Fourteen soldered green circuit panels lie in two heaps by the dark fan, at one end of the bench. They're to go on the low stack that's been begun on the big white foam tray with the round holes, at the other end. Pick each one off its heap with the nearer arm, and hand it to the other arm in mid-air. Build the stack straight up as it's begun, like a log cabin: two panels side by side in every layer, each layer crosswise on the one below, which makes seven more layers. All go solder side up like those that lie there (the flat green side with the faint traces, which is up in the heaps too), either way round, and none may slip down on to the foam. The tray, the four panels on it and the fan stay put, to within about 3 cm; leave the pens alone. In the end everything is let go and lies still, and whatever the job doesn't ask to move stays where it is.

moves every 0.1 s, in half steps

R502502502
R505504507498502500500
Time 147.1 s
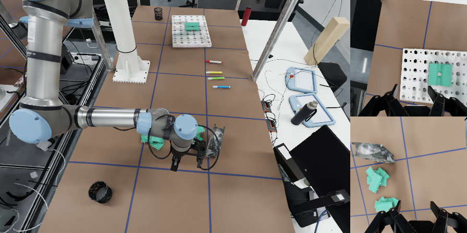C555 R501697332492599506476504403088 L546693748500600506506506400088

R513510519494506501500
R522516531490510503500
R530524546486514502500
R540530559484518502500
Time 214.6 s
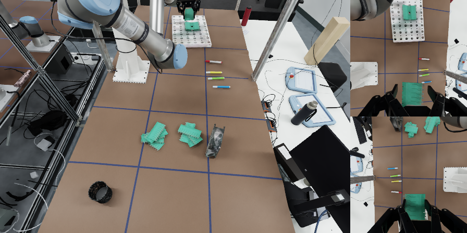C555 R523639539513599504401513509060 L525637564512599494599487491087

R501496508 L499496490
R501498504 L499498494
L499498496
hold
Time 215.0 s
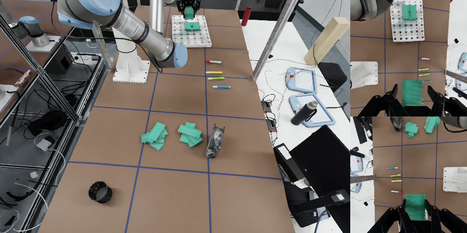C555 R523639540513599504401513509060 L525637563512599494599487491087

hold
hold
hold
L500502500500498500485
L500504498500498498485
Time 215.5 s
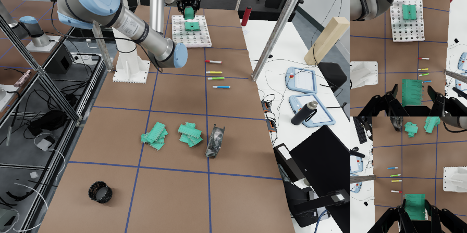C555 R523639540513599504401513509060 L525637563512599494599487492087

L500506498500498498485
L501506496
L501508496
L501508496
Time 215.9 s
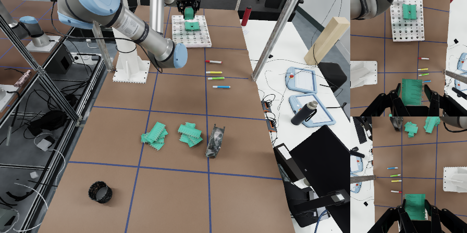C555 R523639540513599504401513509060 L525637563513599493599487492072

L499508496500498498500
L499508496
L499508496498496498500
L501508496
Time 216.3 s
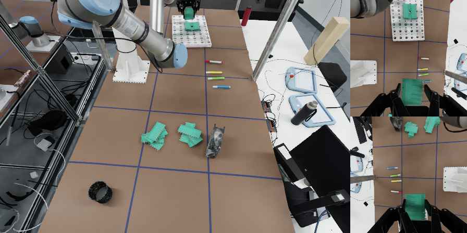C555 R523639540513599504401513509060 L525638562514599493599486493072

L501506496
L501506496
L500504498
L500504498
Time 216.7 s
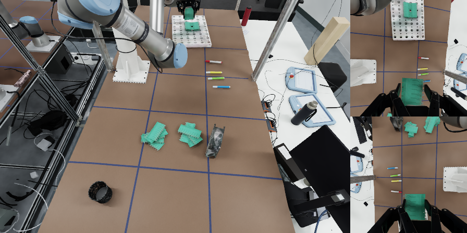C555 R523639540513599504401513509060 L525638561514599493599486494072

L500504500500500500460
L500504500500500500460
L500502500500500500460
L500502500
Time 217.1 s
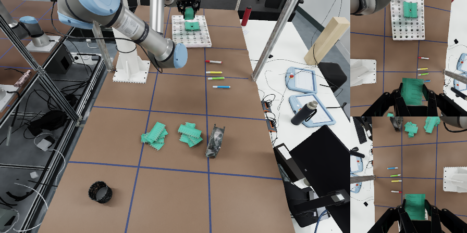C555 R523639540513599504401513509060 L525639561514599493599486494060

R500500500500500500528 L500502500500500500467
R500500500500500500528 L500502500500500500467
R500500500500500500528 L500500500500500500467
R500500500500500500528
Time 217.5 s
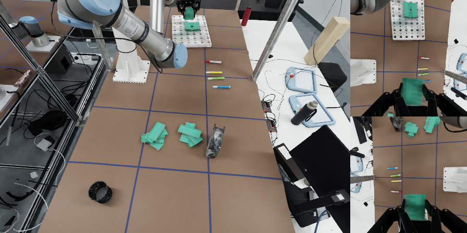C555 R523639540513599504401513509070 L525639561514599493599486494060

R500500500500500500525
R500500500500500500509
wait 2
L502502502
L509510505502504500490
L520522512502510500490
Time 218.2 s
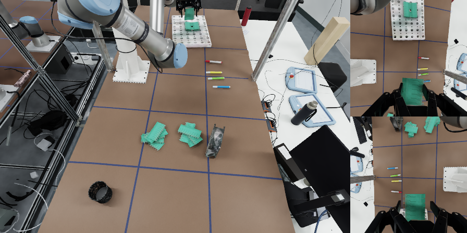C555 R523639540513599504401513509087 L525639561514599493599486494060

L531538520504516501490
L544554530506524501490
L558570543506530503490
L570586555508538503490
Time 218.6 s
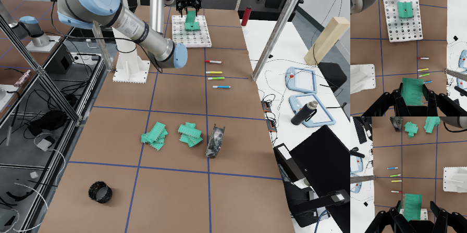C555 R523639540513599504401513509087 L529645564513599494598487485060

L578602572509544505490
L586616587509548505490
L593628607509554507490
L595636625509558507490
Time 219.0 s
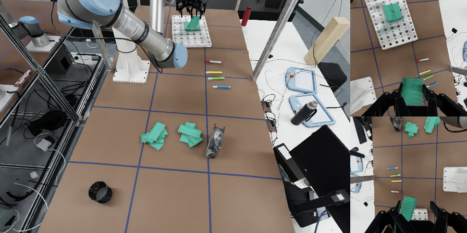C555 R523639540513599504401513509087 L539658574509599495593490465060

L596644645509562507490
L594650665507564507490
L589654684507566509490
L566618647505550507490
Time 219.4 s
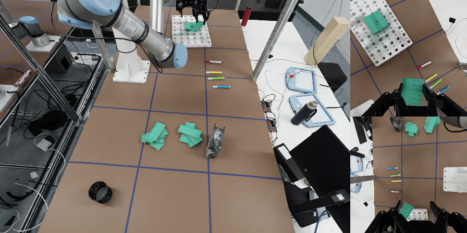C555 R523639540513599504401513509087 L550676592505600497581494442060

L557620660503552508490
L549620675501554508490
L545630702501560508490
L538636727499564508490
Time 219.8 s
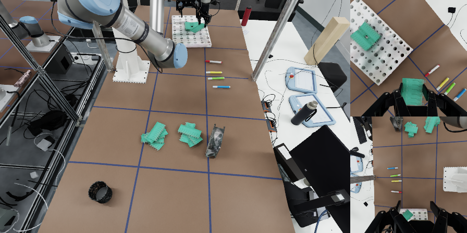C555 R523639540513599504401513509087 L557691612501600497566497425060

L526606682499550506490
L515604692497550506490
L504600699497550506490
L492602717495554507490
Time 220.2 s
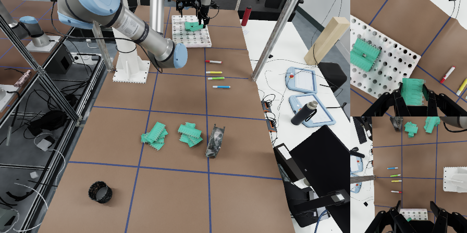C555 R523639540513599504401513509087 L559704636497600497548498412060

L480602729495556507490
L468598730493556507490
L459590723493552505490
L451580710493548505490
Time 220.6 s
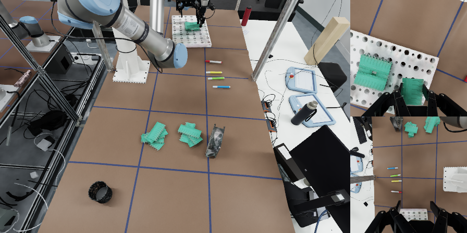C555 R523639540513599504401513509087 L556716663493600495527497404060

L449570690492544503490
L448558668492538503490
L450546642494534503490
L456536613494526503490
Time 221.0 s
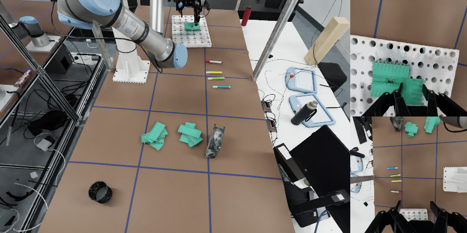C555 R523639540513599504401513509087 L550724684491599494511495401060

L468524581496520501490
L479514551496512501490
L488508530498506500490
L494504517
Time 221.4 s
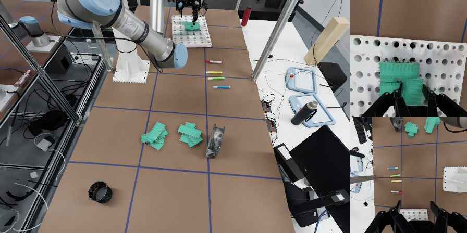C555 R523639540513599504401513509087 L547726691490599493504493400060

L497502508
L499500506
hold
hold
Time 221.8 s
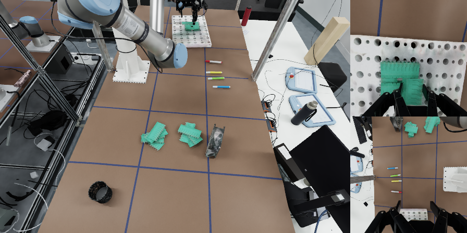C555 R523639540513599504401513509087 L547726692490599493504493400060

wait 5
R500506498
R505524489
R511550476500502502500
R517586457499504504500
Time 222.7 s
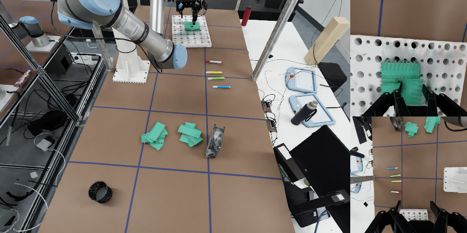C555 R523641539513599504401512509087 L547726692490599493504493400060

R520622437499506504500
R523656414497508506500
R522686388497510506500
R516710363497512508500
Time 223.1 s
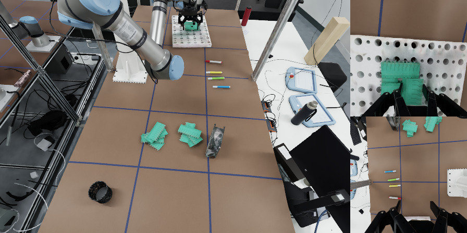C555 R526658530511599502401510512087 L547726692490599493504493400060

R509668386497510506500
R500680365497512508500
R489692342495512509500
R489654368497510506500
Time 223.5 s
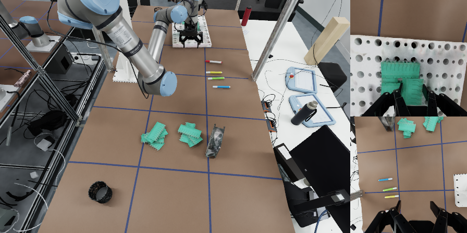C555 R527680514508600500402507517087 L547726692490599493504493400060

R477672338497512506500
R461682310495514509500
R463646343497510506500
R447656311495512509500
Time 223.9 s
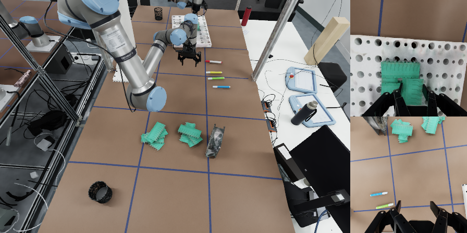C555 R524700494505600498402505522087 L547726692490599493504493400060

R429658285495514509500
R438624325497512506500
R418628295495512509500
R399622273495514509500
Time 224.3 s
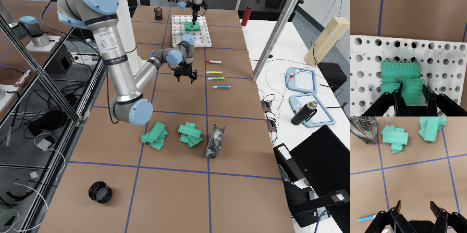C555 R517717471502600496404502527087 L547726692490599493504493400060

R415594316495510507500
R398590294495512507500
R382580280495514509500
R402560323497510506500
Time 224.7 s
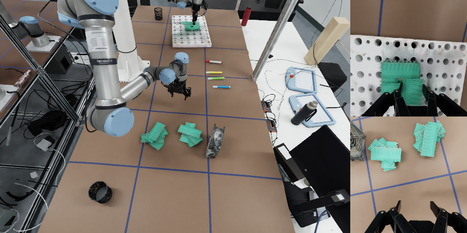C555 R505729446498600494405500532087 L547726692490599493504493400060

R388552307495512507500
R377540302495512507500
R363530290495514507500
R355518289495514509500
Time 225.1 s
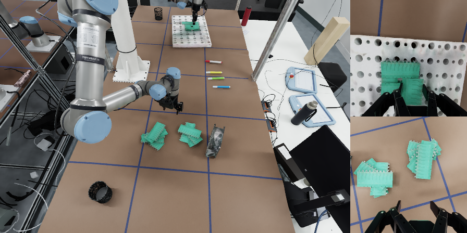C555 R492734422495600492407498536087 L547726692490599493504493400060

R357506301495512509500
R366496324495512507500
R383488350495510507500
R404486382497508504500
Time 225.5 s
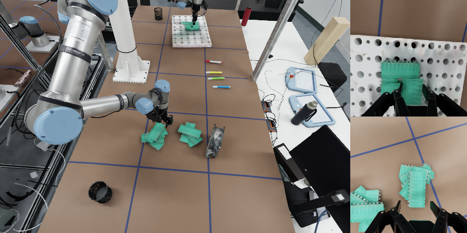C555 R476734400492599491409496541087 L547726692490599493504493400060

R428486417499506504500
R453490448
R472494469
R486496484
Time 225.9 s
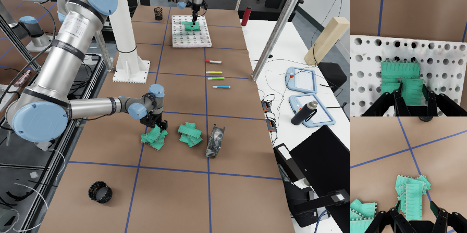C555 R469733392490599491410495543087 L547726692490599493504493400060

R493498491
R495498495
R497500496
hold
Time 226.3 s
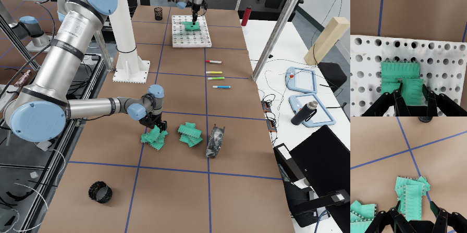C555 R469733392490599491410495543087 L547726692490599493504493400060

hold
hold
hold
R497506494498500500478 L510504501
R495514491498500500478 L520508499
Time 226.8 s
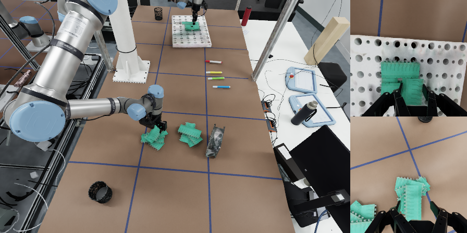C555 R469733391490599491410495543087 L547726692490599493504493400060

R494518485498500500478 L526512501
R494522483 L531514502
R494522483500500500489 L533514504
R494518485 L529512504
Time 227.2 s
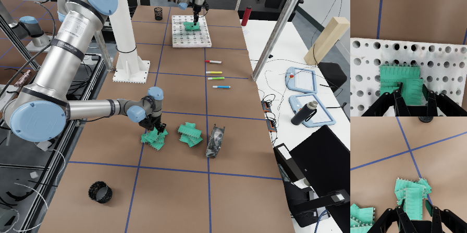C555 R468735389490599490410495543065 L550728692490599493504493400060

R494518489 L525512503
R495518491 L520514501
R495518493 L518514502
R495518493 L516514502
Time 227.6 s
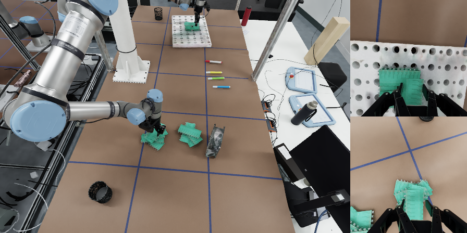C555 R467737388490599490410495543065 L553730692490599493504493400060

R497518494 L514514502500500498490
R497516494 L512514500
R497514496 L510514501
R500514498 L510514501
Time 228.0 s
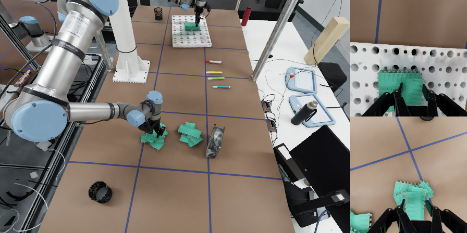C555 R467739387490599490410495543065 L554731692491599493504493400060

R500512500 L508512501
R500512500 L508510501
R500510500 L506510501
R500510502 L506508499
